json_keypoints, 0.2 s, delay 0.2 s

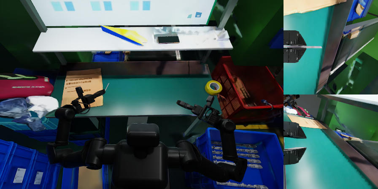R 396 -270 187, 58 71 -40, 7 -53 -84, 23. L 515 319 129, 72 -55 -41, -31 -80 52, 5. Camera -126 -4 1182, 51 1 -86, 2 -100 0
{"right": {"points": [326.0, -354.6, 235.3, 394.4, -258.2, 205.4, 397.2, -281.0, 169.1]}, "left": {"points": [428.6, 385.1, 179.0, 511.6, 309.0, 135.6, 519.3, 328.8, 122.8]}}

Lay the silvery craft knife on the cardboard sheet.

{"right": {"points": [298.6, -389.0, 233.1, 374.0, -303.3, 190.1, 372.3, -330.3, 155.7]}, "left": {"points": [426.9, 419.4, 169.6, 514.9, 359.6, 113.2, 520.4, 377.6, 106.3]}}
